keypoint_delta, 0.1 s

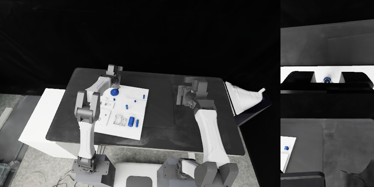R 268 706 437, 3 69 72, 100 1 -4, 72. L -147 880 654, 12 79 60, 98 0 -20, 12. Camera 913, 2 83 56, 100 -3 0

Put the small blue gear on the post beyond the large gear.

R500500500500500500500500500 L499502499517500497483500504
